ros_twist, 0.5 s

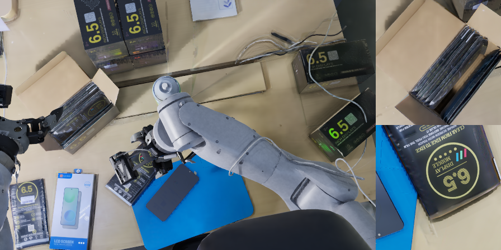R 356 140 102, -12 38 -91, 94 34 1, 103. L 459 341 348, 80 -21 -56, -28 -96 -3, 121. Camera 204 64 1148, 21 -3 -98, -14 -99 0

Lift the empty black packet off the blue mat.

right_twist: {linear: {x: -0.053, y: 0.070, z: 0.004}, angular: {x: -0.25, y: -0.10, z: 0.68}}
right_gripper: {position: 0.102}
left_twist: {linear: {x: 0.000, y: 0.000, z: 0.000}, angular: {x: 0.00, y: 0.00, z: 0.00}}
left_gripper: {position: 0.121}
